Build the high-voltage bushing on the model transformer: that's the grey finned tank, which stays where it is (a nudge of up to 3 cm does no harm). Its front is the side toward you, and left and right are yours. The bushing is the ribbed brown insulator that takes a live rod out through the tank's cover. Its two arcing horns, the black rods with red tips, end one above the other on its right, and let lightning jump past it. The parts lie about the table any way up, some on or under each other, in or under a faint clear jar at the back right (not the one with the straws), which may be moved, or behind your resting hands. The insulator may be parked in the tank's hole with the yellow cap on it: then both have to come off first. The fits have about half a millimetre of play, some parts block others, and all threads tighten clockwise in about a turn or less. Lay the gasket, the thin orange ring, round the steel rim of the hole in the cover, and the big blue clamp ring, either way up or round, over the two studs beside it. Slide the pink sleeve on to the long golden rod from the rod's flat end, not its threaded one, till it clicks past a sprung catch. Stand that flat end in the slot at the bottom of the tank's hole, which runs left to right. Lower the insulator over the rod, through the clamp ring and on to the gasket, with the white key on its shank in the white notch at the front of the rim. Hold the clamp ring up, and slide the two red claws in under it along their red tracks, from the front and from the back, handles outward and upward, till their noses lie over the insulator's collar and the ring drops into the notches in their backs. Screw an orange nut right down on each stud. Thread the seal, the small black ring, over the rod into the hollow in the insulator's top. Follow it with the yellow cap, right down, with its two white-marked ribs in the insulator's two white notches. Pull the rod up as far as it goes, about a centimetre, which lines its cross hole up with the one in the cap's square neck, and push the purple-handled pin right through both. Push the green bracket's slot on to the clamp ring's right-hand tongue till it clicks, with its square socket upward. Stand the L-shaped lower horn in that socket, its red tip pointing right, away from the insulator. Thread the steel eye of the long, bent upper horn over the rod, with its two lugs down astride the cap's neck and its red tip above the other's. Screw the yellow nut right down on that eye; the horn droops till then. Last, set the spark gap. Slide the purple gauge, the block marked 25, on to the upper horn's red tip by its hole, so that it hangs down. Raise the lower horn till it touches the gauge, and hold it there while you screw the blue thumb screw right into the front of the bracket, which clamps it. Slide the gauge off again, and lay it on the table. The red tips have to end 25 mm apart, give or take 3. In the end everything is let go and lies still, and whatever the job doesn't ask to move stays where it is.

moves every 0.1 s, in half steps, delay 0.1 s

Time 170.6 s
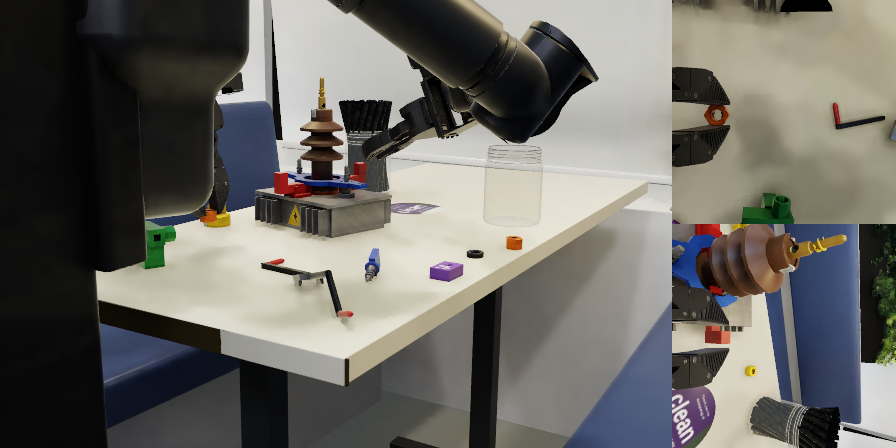C512 R518545612441546566574498567026e556511481 L453562567517597481427499432024e363492585

L565446593502472499490
L566446598502472499490
L567446592501472497490e563500522
L566446595501472497490e565496521
L564448592499472498490
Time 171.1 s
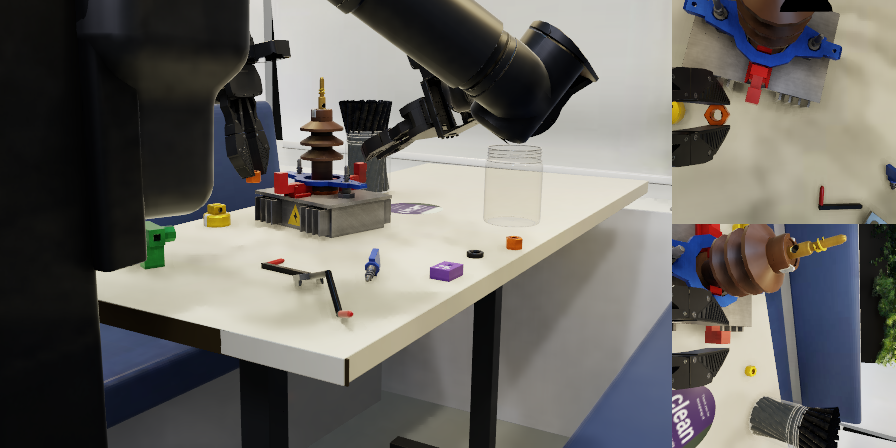C512 R518545612441546566574498567026e556511481 L468551587521597486444500417024e376491591

L564446595502470499490
L564446595502470499490
L552468578500476500490
L542490566500482500490
L521508534500490500490
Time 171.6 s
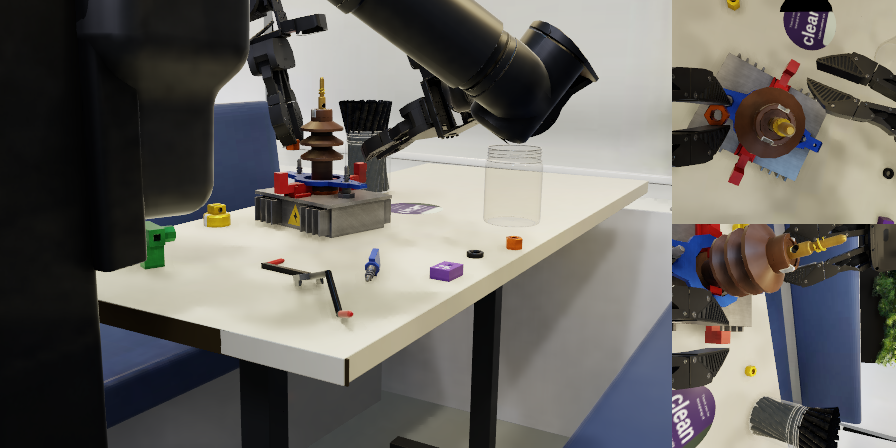C512 R518545612441546566574498567026e556511481 L483540609525597491465500406024e393487595

L506512513
L500508500
hold
hold
hold
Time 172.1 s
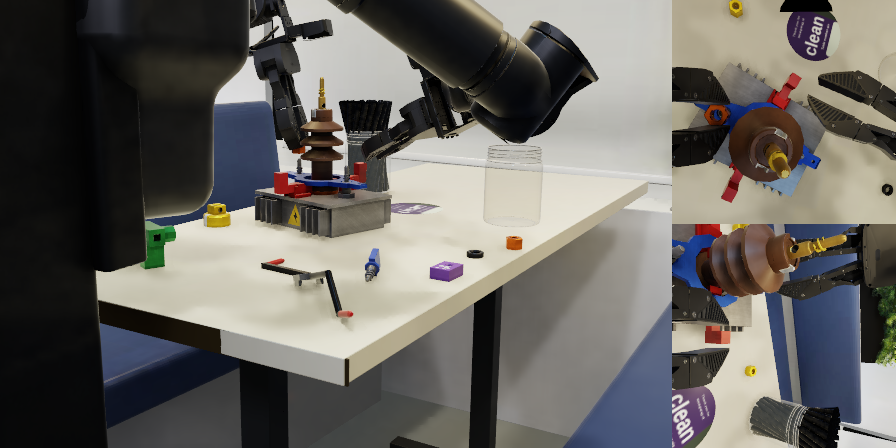C512 R518545612441546566574498567026e556511481 L486542613525597492469500405024e396488595

L502502503
L503508505
L502512503
L503514501
L503514501
L503514501
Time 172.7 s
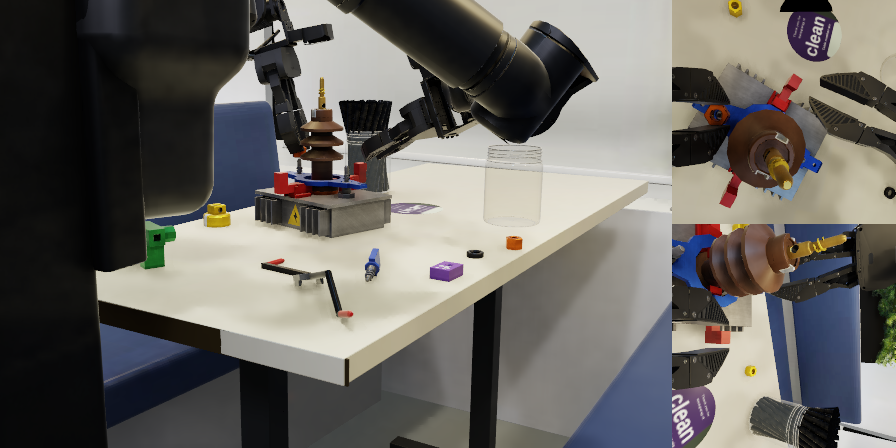C512 R518545612441546566574498567026e556511481 L486544614525597492469500405024e396489595

L500512500
L500512500
L500514500
L500514500
L500514500
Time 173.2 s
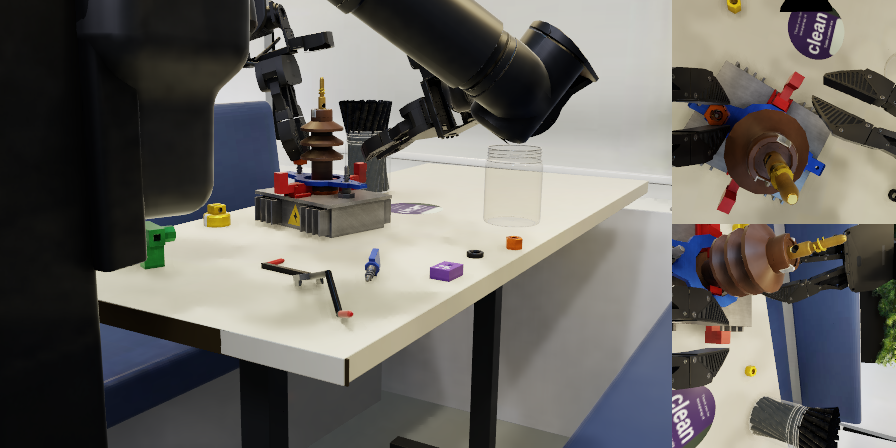C512 R518545612441546566574498567026e556511481 L486547614525597492469500405024e396490595

L500500500
L500500500
L499500498
hold
L499500498500520500490
L499500498500540500490
L498502501500548500490
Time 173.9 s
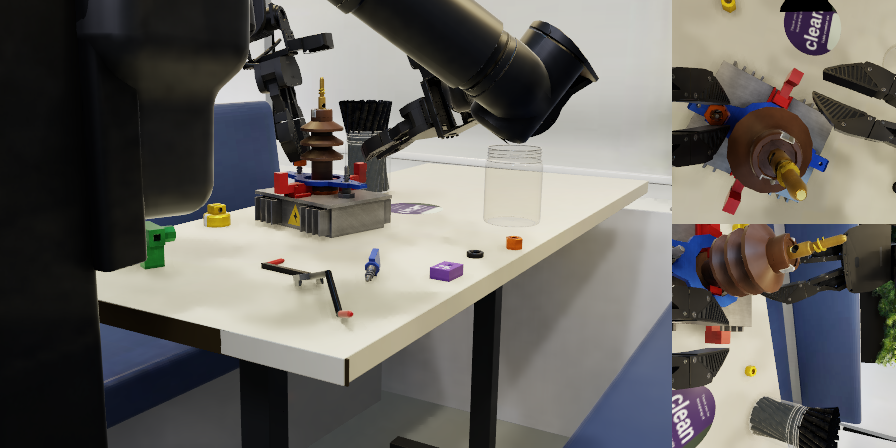C512 R518545612441546566574498567026e556511481 L486547614524596490460501408024e395490595

L498502501500548500490
L498502501500546500490
L500500500501546502490
L500500500501548502490
L500500500500548500490
